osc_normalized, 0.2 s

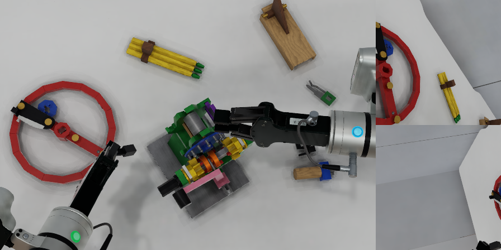R 364 -5 215, 24 97 -11, -17 -7 -98, 20. L 355 153 156, 77 -34 -54, 33 -52 79, 3. Camera 165 64 935, 27 -3 -96, -11 -99 0

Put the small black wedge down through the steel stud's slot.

[0.012, 0.010, 0.003, 0.005, -0.008, -0.003, 0.34, 0.054, -0.192, 0.140, -0.371, -0.108, -0.014, 1.00]
